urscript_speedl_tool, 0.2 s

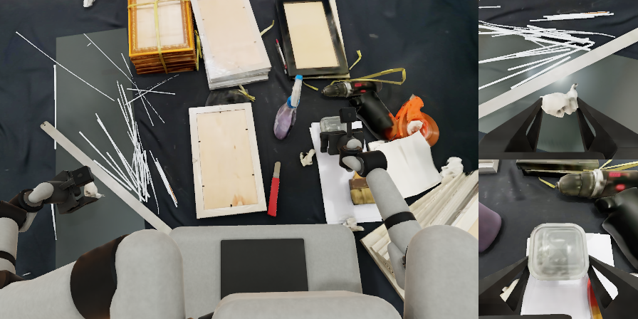R 334 901 412, -7 74 67, 99 -1 12, 86. L -410 882 213, 44 87 24, 43 3 -90, 52. Camera 942, 2 94 34, 100 -3 0

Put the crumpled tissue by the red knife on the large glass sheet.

speedl(in_tool([-0.001, -0.005, 0.000, 0.00, -0.01, 0.00]), a=5) # right
rq_move(116) # right
speedl(in_tool([-0.068, 0.002, 0.071, 0.00, -0.04, -0.05]), a=5) # left
rq_move(116) # left
